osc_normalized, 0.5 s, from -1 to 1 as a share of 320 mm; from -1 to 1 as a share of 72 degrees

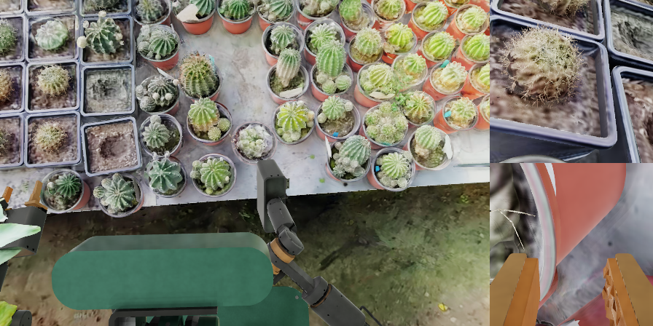R 387 -101 119, 60 16 -78, -79 -1 -61, 17. L 345 424 241, 92 -1 -38, 10 -95 28, 72. Camera 222 -56 1101, 19 -1 -98, -2 -100 0

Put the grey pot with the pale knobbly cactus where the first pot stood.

[0.021, 0.002, -0.009, 0.003, -0.003, -0.001, 0.52, 0.000, 0.000, 0.000, 0.000, 0.000, 0.000, -1.00]
